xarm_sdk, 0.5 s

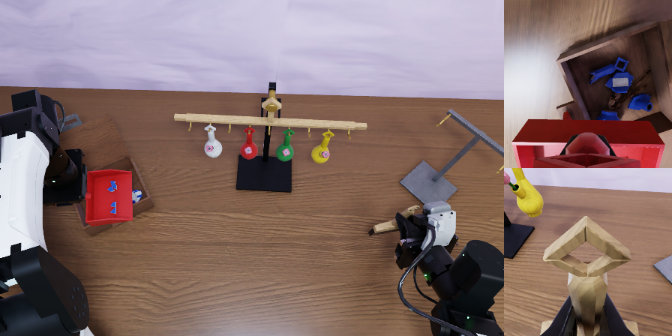R 331 -253 160, 90 22 -37, 22 -98 -5, 14. L 366 400 173, 6 9 -99, 98 16 7, 14. Camera 66 59 849, 47 -1 -88, 1 -100 2
right.set_servo_cartesian([331.1, -253.1, 160.2, -172.9, -68.1, 5.9])
right.set_gripper_position(122)
left.set_servo_cartesian([366.3, 399.6, 172.5, 175.8, -4.7, 99.9])
left.set_gripper_position(122)

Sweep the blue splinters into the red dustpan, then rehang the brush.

right.set_servo_cartesian([341.3, -291.6, 173.0, -174.6, -67.0, -10.8])
right.set_gripper_position(0)
left.set_servo_cartesian([370.8, 486.4, 177.0, 171.5, -7.8, 108.2])
left.set_gripper_position(0)
